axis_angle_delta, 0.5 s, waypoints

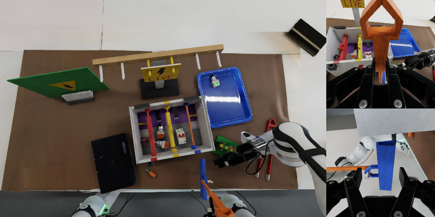R 304 -241 174, -38 92 -6, -5 -9 -100, 65. L 237 -150 380, 81 -3 -58, 2 -100 7, 20. Camera 454 18 866, 15 -2 -99, 0 -100 2

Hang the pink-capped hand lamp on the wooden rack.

right position: 0.4 -0.3 -0.2; rotation: 0.05 0.27 0.96 1.5; gripper: 6.6
left position: -1.1 4.2 5.4; rotation: -0.12 -0.37 0.92 0.2; gripper: 0.0
